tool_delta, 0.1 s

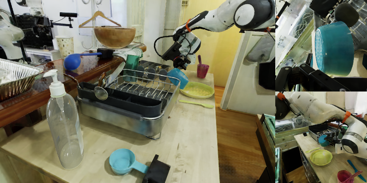R 216 274 753, -29 20 -94, -53 78 33, 84. Camera 378, 1 45 89, 100 -2 0

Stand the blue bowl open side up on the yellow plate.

R496498506500500501500
